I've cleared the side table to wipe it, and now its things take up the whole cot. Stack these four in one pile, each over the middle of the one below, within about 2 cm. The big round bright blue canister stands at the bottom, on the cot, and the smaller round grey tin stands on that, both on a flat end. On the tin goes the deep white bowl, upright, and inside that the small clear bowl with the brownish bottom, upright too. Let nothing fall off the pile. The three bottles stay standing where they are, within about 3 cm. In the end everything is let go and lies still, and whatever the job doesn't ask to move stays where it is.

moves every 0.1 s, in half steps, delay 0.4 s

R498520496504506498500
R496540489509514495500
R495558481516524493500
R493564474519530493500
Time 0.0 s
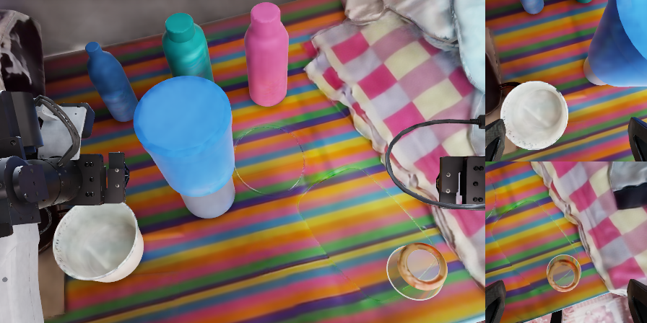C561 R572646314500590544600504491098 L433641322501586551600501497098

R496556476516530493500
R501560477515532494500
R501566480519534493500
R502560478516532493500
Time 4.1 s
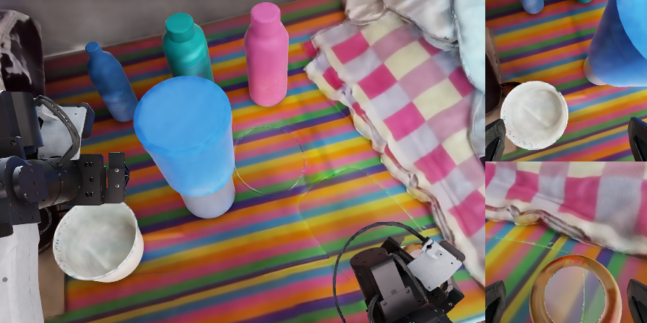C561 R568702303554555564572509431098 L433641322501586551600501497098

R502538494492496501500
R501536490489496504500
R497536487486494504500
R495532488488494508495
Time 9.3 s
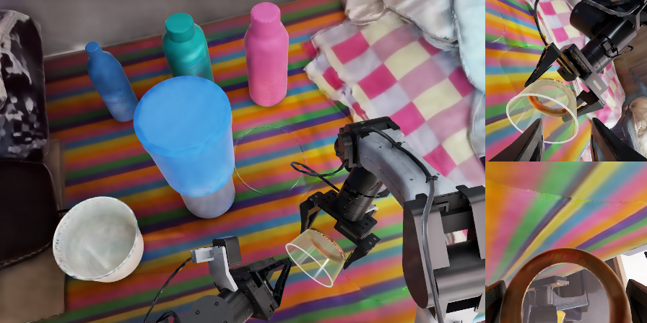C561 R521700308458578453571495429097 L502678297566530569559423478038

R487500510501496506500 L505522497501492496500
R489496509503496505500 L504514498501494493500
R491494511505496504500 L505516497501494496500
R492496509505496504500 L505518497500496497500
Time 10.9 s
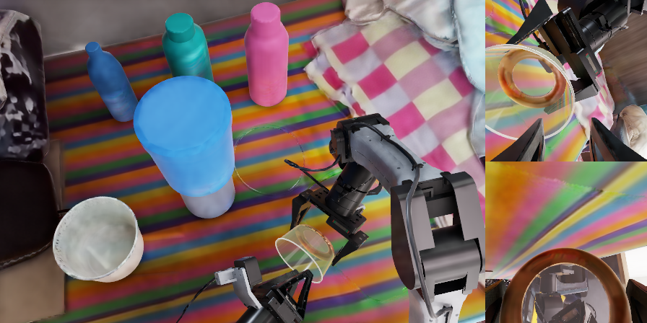C561 R517701310451571449572499430097 L511687295565520573550416478037

hold
L517496517503502500500
L531494534
L545498543
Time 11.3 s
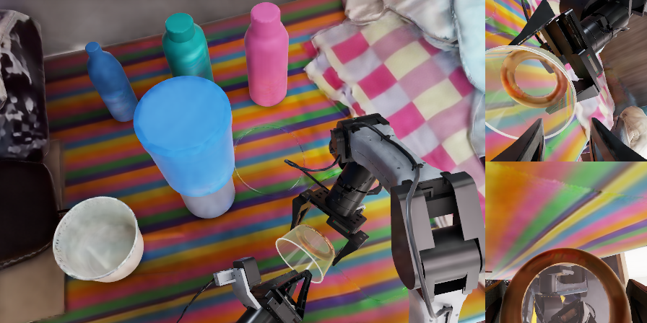C561 R517701310452571449572499430097 L511687295565520574550416479037

L557486545505506497500
L547482528505508497495
L530488514504508498495
L520482507504506498492
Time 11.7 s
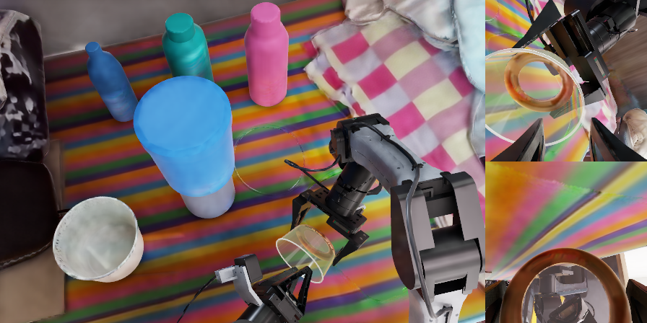C561 R517701310452572449572499431097 L511689298563521575551416480037

L518482507504504498494
L518482507
L518482507
L513488506
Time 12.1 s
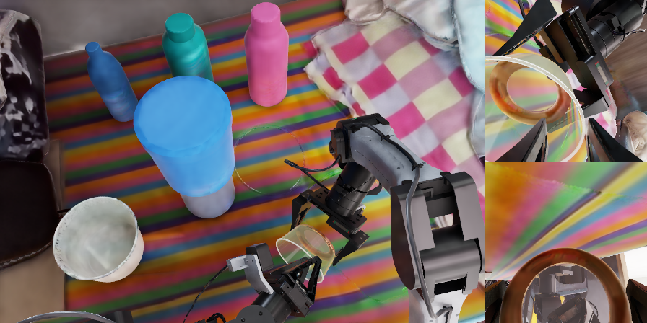C561 R517701310452572449572499431097 L516689301564520574550416480032

L507496504
L504498501502502501495
L502498501500500500495
L502500501500500500492
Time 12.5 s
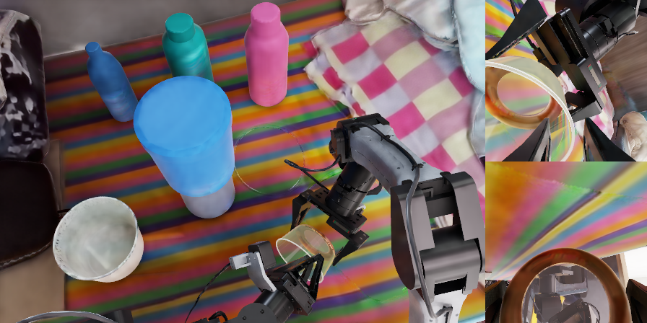C561 R517701310452572449572499431097 L517687302565518574549415478028

L500500500500500500492
L500498500500500500492
L500498500500500500493
L500498500500500500494
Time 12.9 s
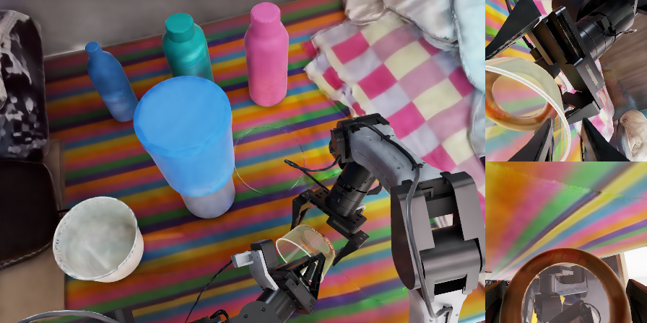C561 R517701310452572449572499431097 L518687302566518573549416477022

L500496500501500498495
L500496500501500498495
L497498500500500500495
hold
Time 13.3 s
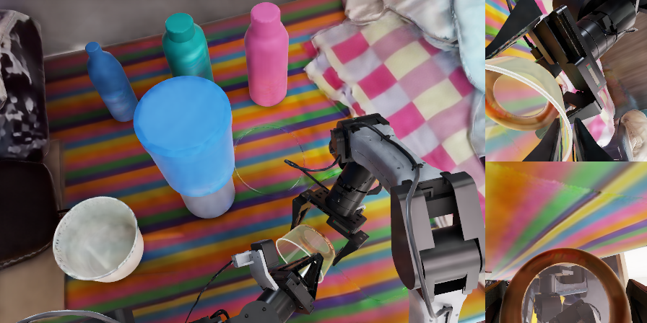C561 R517701310452572449572499431097 L518687302565519573549416478010

hold
hold
L498500499500500500506
hold
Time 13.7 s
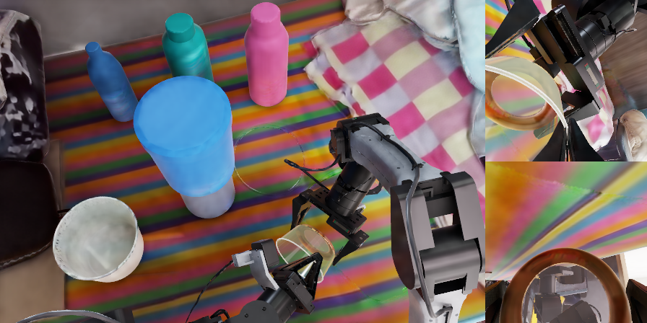C561 R517701310452572449572499431097 L518687302566519573549416477003

R501500498499500502514 L499500502
hold
hold
hold
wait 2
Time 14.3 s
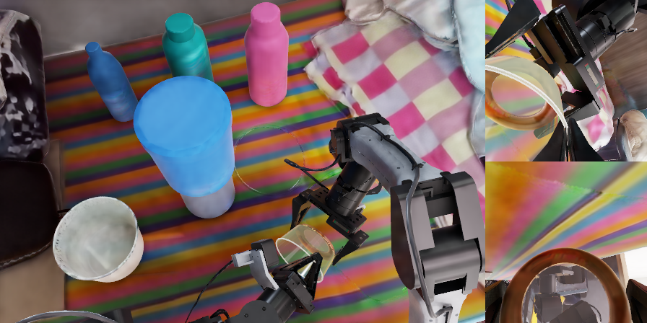C561 R517701310452572449572499431097 L518687302566519573549416477003

R514494514
R528486532
R529484543506498502500
R528484547513496503500
R512482541523486506500 L496482499
R498482540531478510500 L494464498
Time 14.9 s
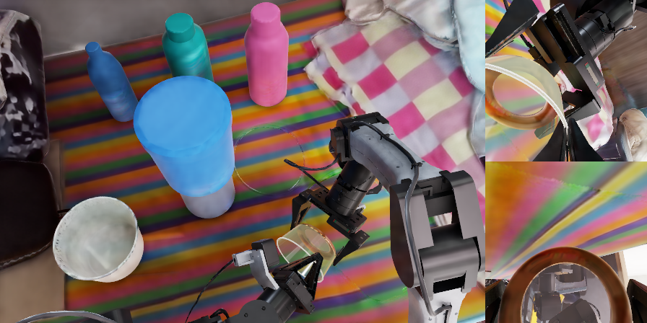C561 R518700310452569446572496431098 L518687302566519572549416477003

R489478541538470514500 L478446498496498502500
R488472539540468515500 L469440500492498501500
R483468536541464516500 L459436499489498501500
R482464534541464516500 L460436498486500498500
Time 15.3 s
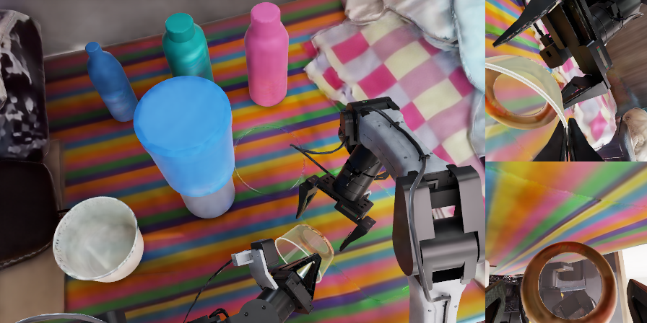C561 R520697317451572451574505433098 L517687302565522572552417478003

R480460533544464516500 L457438495483502499500
R482456534546464517500 L455438494482504500500
R482454531547464516500 L450438495480504502500
R483448533547464516500 L449436496479506503500
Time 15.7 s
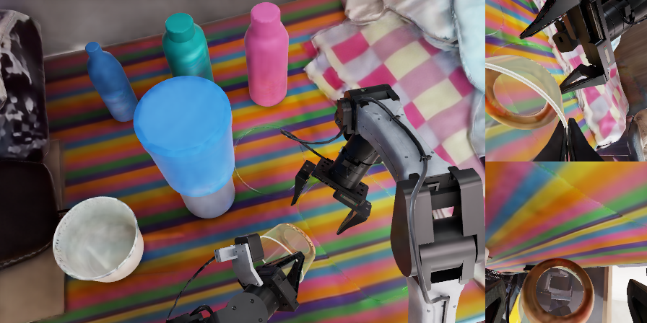C561 R519694322451576456581521446098 L509682302561532572560422484003

R487454525539472512500 L470448496484506500500
R487452525539474512500 L470450496483510502500
R486450523539474512500 L457458495480510509500
R486446523539476512500 L457458498482510509500
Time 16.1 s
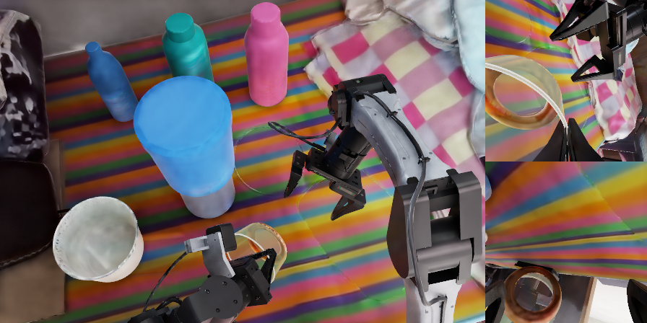C561 R516691327451578462586536465098 L496676302555546569568426496003

R485442524541474513500 L459452499482514509500
R484440526544474513500 L452458499481514513500
R484442523541476513500 L461462504483516512500
R482440522541474513495 L461466506481518513500
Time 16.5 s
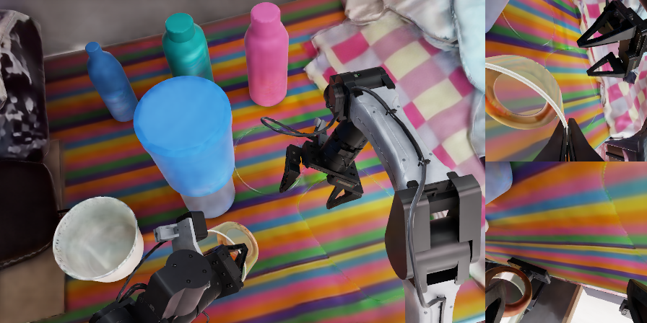C561 R514688329451580466587545481098 L485671302550558564572431507003

R481436523544472516495 L453470510479518516500
R482442522541474513500 L461472512486518514500
R480440517541474516500 L459474518487520515500
R478436520543472517500 L449478520482518519500
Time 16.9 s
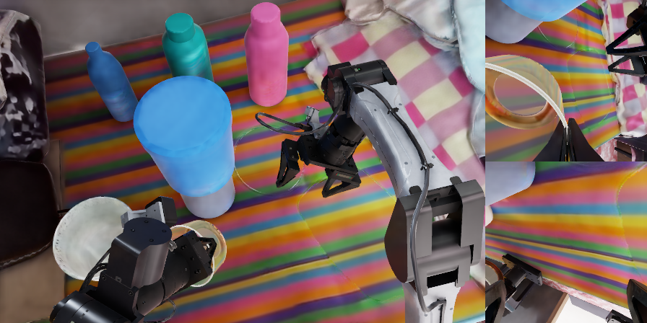C561 R513684332450582471586552497097 L473666303542571556578440518003

R479436519541476516500 L457482524486516517500
R476434519543474517500 L453488528486516517500
R475434518543472517500 L442492529481512520500
R477436515540476518500 L449490530486510517500
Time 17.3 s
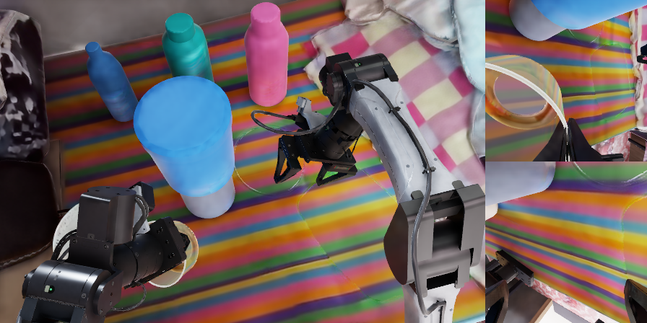C561 R511680335449582476582555515094 L462664304535583543584452525003

R476436516540474518500 L443498534485510521500
R474434515543472517500 L432502532480510525500
R476438514540474518500 L438504531484508523500
R474440512540474518500 L434510536481506526500
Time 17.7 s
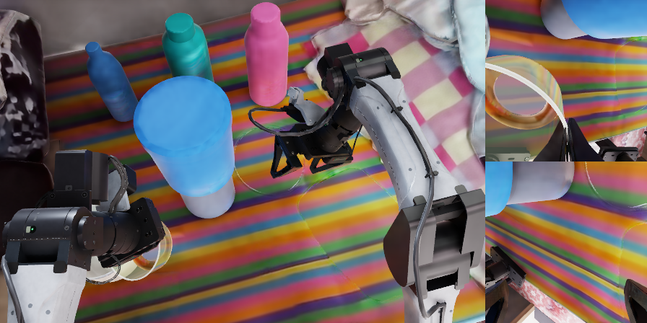C561 R509676338447582481576556532094 L453664308527592529589464529003

R473436514541472519500 L428512536477506528500
R474434512540476518500 L434512536480504525500
R474436509540476518500 L438526534480504525500
R475440508537476515500 L446532528482504524500
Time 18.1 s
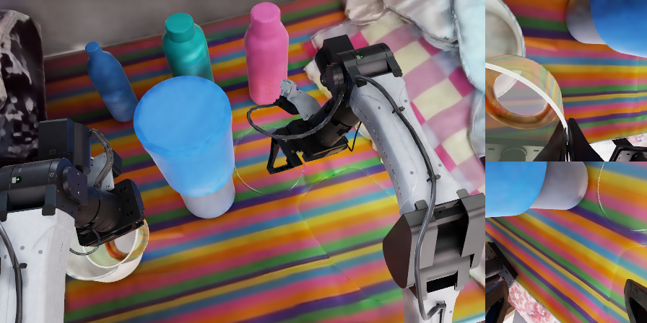C561 R507673340444581485568555548094 L443664312519597518593476530003

R476440506537478515500 L447536526482502522500
R478442505533480514500 L454532521485502518500
R482448503528484513500 L466528519491500514500
R483450502524486512500 L479526516497502510500
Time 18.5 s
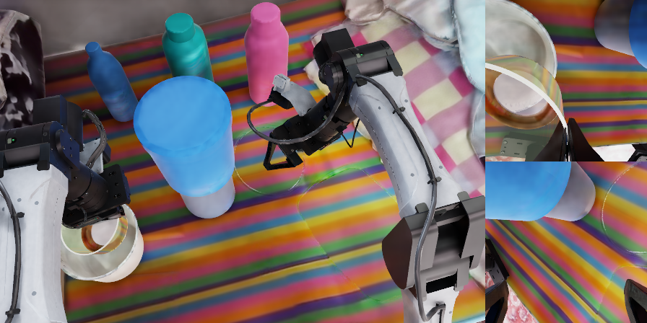C561 R505670342441580489558552563094 L434667317508599507595490530003

R485454503522488511500 L487526510496500507500
R485454503522490511500 L490532502492500504500
R486458501518492510500 L493536496489500504500
R486460501518494510500 L493538496490500502500
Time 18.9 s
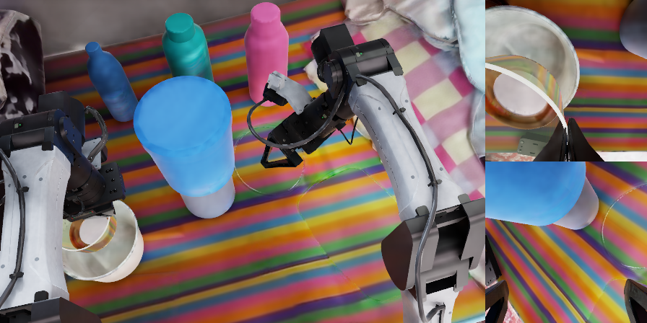C561 R503667344439579491551547572094 L428672320501600500596499529003

R486458501518494510500 L493538496490500502500
R484460500518494510500 L494536498490498502500
R487460497515494507500 L495530496490498502500
R490462497514496509500 L497526495490498502500
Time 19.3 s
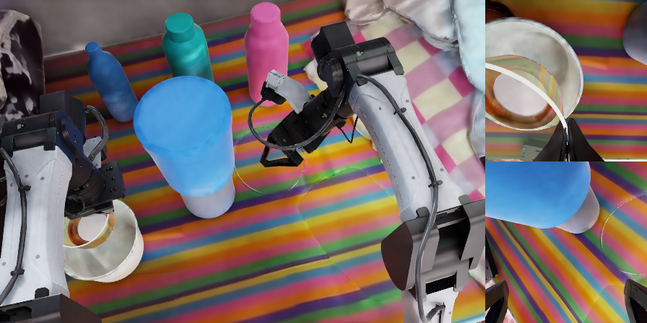C561 R502666344438578492547545576094 L427674321499600501596501529003

R491462495512496507500 L497522495492498501500
R491462495512498507500 L498520496492498501500
R493462496510498506500 L497520497492498501500
R493466496510498506500 L497520497492498501500
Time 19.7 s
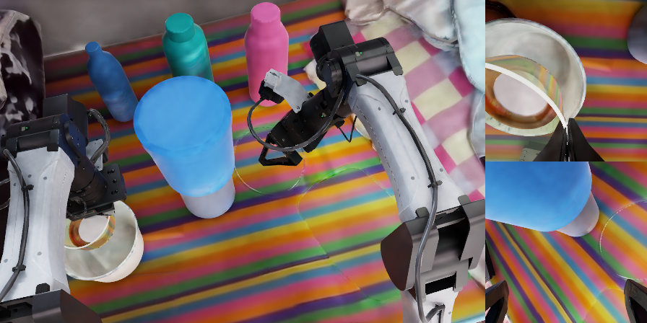C561 R501666345437577493545543578094 L427676322498600500596502529003

R494474498507498504500 L498518496493500502500
R498486499 L500510497
R499496502
hold
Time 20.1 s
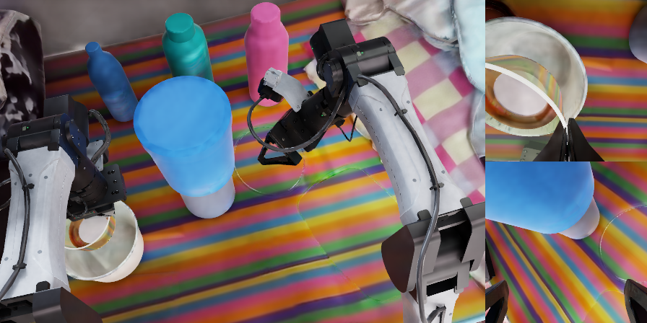C561 R501664345436576495544542579094 L426677321498600499596502529003

hold
hold
hold
hold
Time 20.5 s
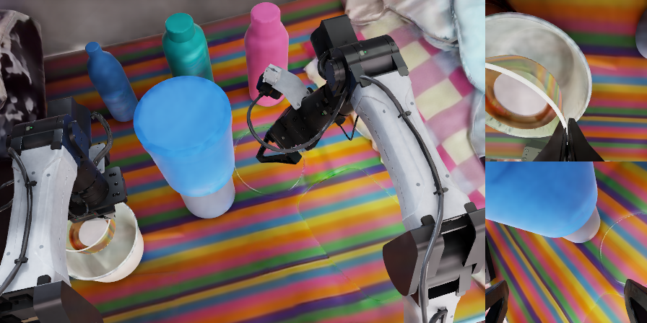C561 R500661345435576496543541581094 L426679321497600497596504529003

hold
L499522502
L497544500
L498566496
L499576494
L501552493
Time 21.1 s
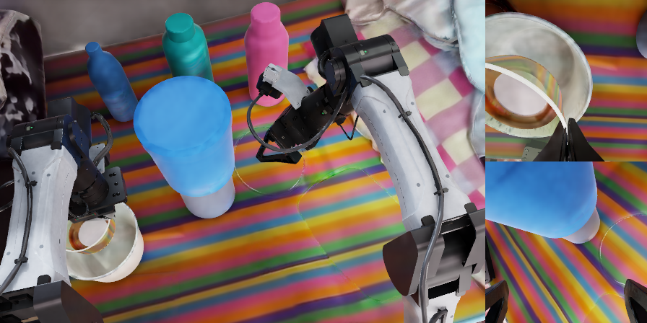C561 R500661345435576497542540581094 L426680321497600497596504529003

L501552493
L501562498
L501550496
L502538491
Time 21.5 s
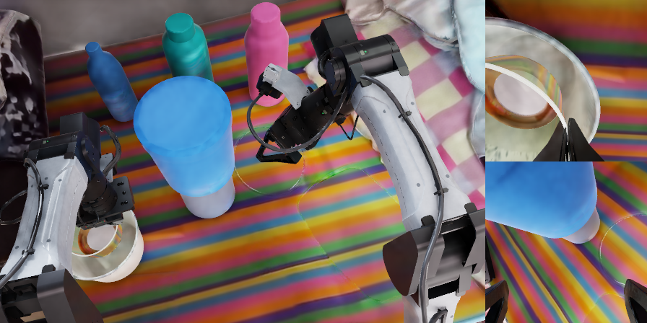C561 R500661345435576497542540581094 L426691322497600497596504529003

L500530497
L501532498
L501534496
L500520497
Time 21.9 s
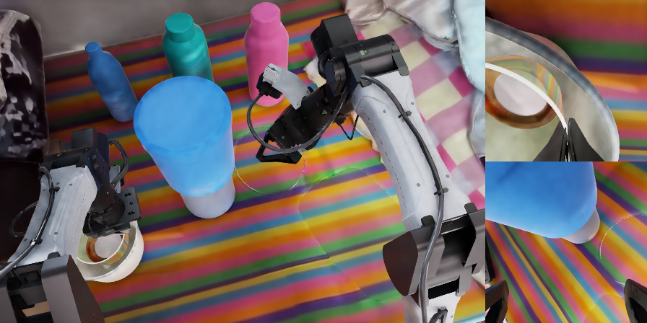C561 R500661345435576497542540581094 L426700321497600497596504529003

L500508497
L500500500501500498514
L500500500501500498508
hold
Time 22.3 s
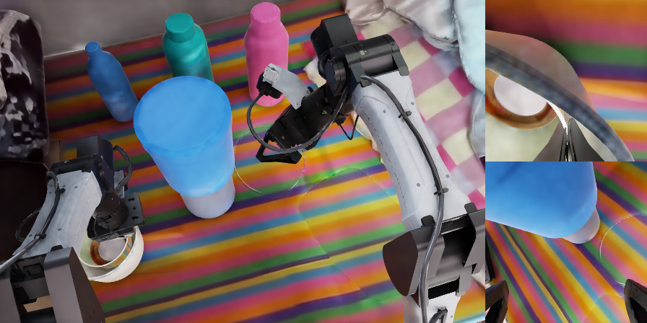C561 R500661345435576497542540581094 L426706321497600497596504529003

hold
hold
hold
hold
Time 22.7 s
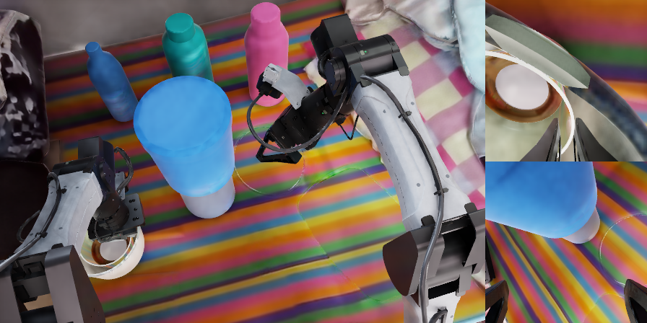C561 R500661345435576497542540581094 L426706321497600497596504529013

L502478501
L502456501
L501432506
L498412522510500501500
L495400527514500502500
L497400526514500502500
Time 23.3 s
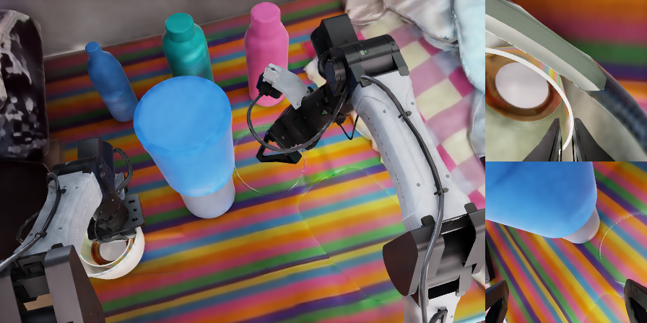C561 R500661345435576497543540581094 L426706320497600494596504529012

L498402524514500502500
L498406522513500503500
L498430522513500503500
L497454519513500503500
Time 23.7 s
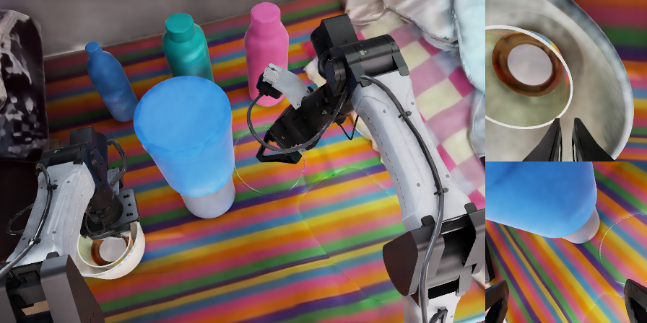C561 R500661345435576497543540581094 L426696318498600491596505529012

L500470513510500501500
L501472511510500501500
L501472511509500502500
L501472511509500502500
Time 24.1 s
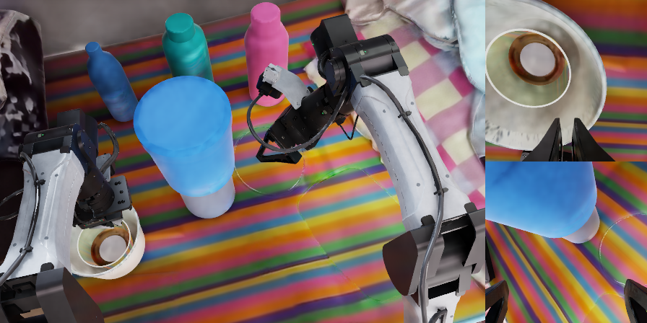C561 R500661345435576497543540581094 L426686320498600493596504529012

L499478510509500502500
L501486506
L500494503
hold
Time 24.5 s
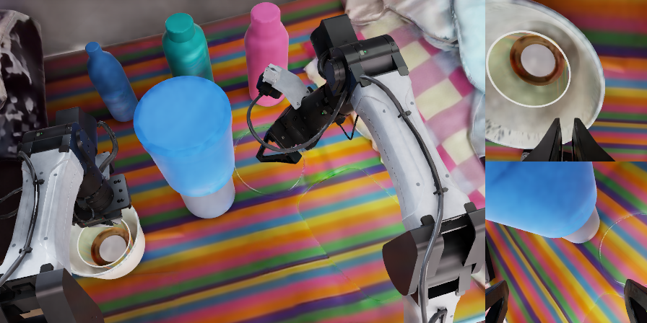C561 R500661345435576497543540581094 L426685321497600494596504529012

hold
hold
R497498500503498503500 L503488505505508497500
R494496501506494502500 L507476511509516495500
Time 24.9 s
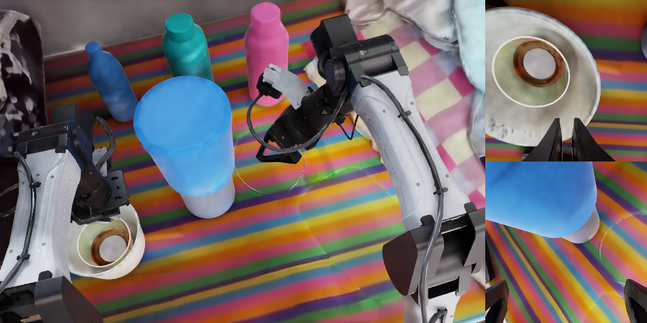C561 R500661345435576497543540581094 L425683321497600497595504529012

R489494501512490505500 L510462519518528491500
R485492503516486506500 L512454523523538488500
R483490502518484507500 L512452523527546486500
R483488499518484507500 L512454520528548485500
R483486499516484508500 L512458517527550483515
R483486496516484508500 L512460517528552485515
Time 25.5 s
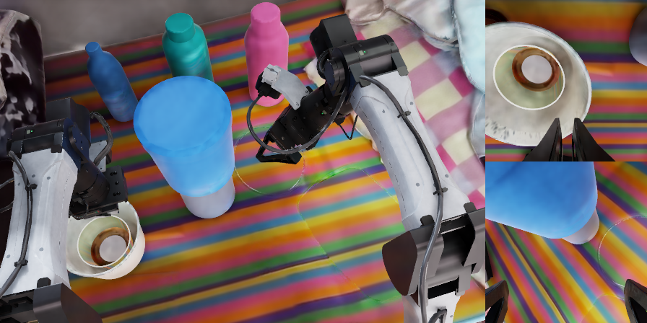C561 R500661345435576497540538583094 L426679324499600504597500523012

R483484496515484510500 L512464517528552485528
R483484496515484510500 L514464517531554484521
R484484494515484510500 L516466518531552484531
R483484496515484510500 L516466518531552484522
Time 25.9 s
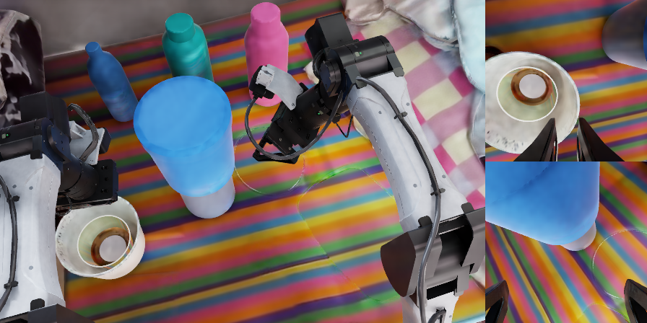C561 R497660347433575499533530590094 L427670327509598518600490501026

R483484496515484510500 L519468518533552486529
R483484496514484512500 L520470517534552484519
R481484497514484512500 L524474518534554484518
R481486497514486512500 L526474519536554485510
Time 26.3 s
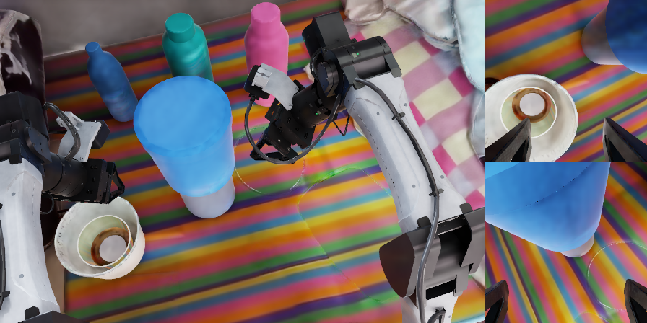C561 R495659347432573500526525593094 L427666329520594527597485480062

R480486499515486510500 L532478521536554485505
R481490497512486510500 L535484521534554484500
R483492496511486509500 L538488524534552484500
R481494497511486509500 L539492525534552484500
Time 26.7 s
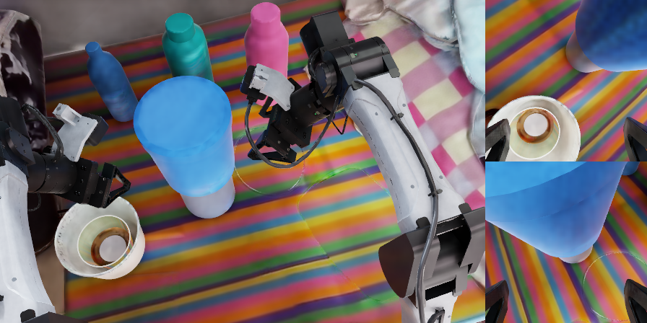C561 R493658348429571500519519596094 L429661331533587536589485457093

R483498499509486508500 L540492523530546486500
R483498499509488508500 L539494522527542489500
R486500501508490506500 L534496518522534490500
R487498500506492505500 L533500517519530490500
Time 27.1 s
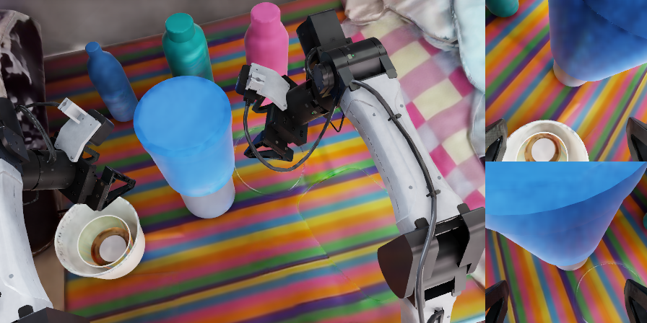C561 R491657349427569501513513598094 L434657333547579540575489435095

R488500498503492505500 L530502514515524492500
R487500500503494505500 L530504514512522492500
R489500501503494505500 L527506515512520492500
R489498501505494507500 L526506516512520492500
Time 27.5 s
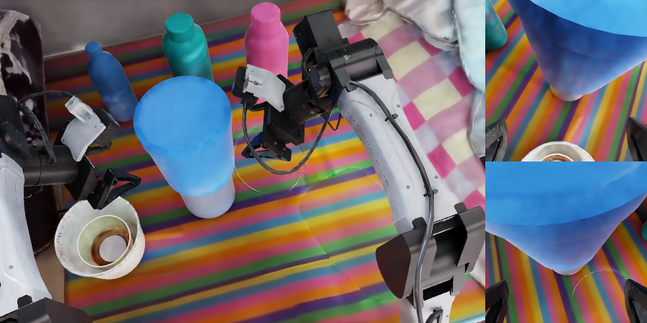C561 R490657349426568500508508599094 L437655335556572541563495422095

R490498499503496505500 L520508514509516492500
R491498498501496506500 L515510513505512494500
R493500496 L511510512502510494500
R494500498 L509512511502508494500
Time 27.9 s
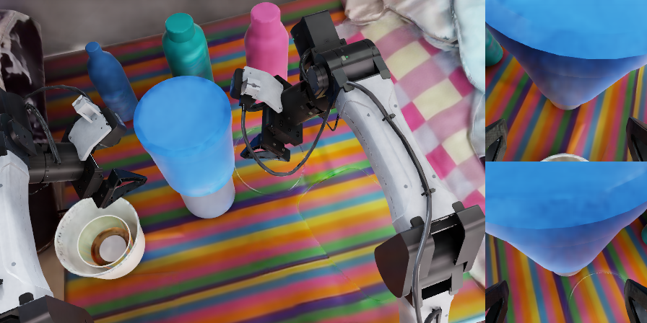C561 R489657349426567500506506600094 L441654336560569540556499417095

R494502498 L508512509502506494500
R496502499 L508510509501506493500
R498504499 L508512506499506494500
R498506499 L506510502
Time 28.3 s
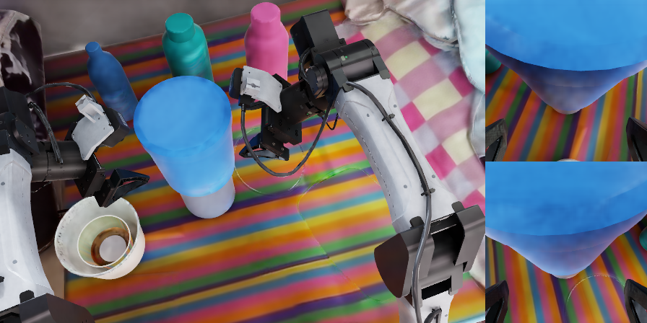C561 R488656350425567500504505600094 L442654336562568540553501415095

R500506500 L503504500
R500506500
R500504500 L501504498
L500504497
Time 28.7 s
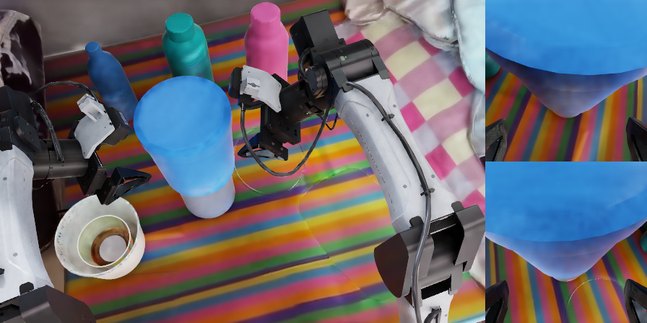C561 R487656349424565499503505600094 L442655338564566539551501414095

L500504497
L500504497
L500504497
L500504497
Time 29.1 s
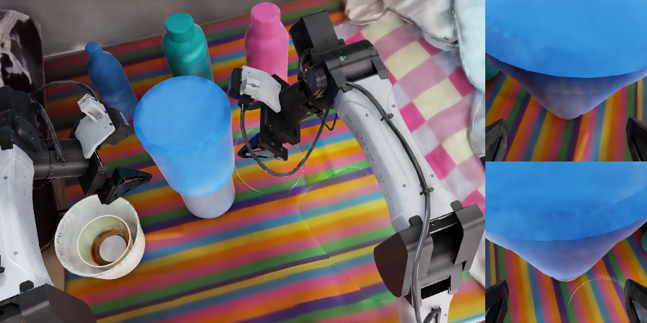C561 R487657349424565499503505600094 L443655338565565539550501414095

hold
hold
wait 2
R484506497 L517506504
R468514494 L534512510
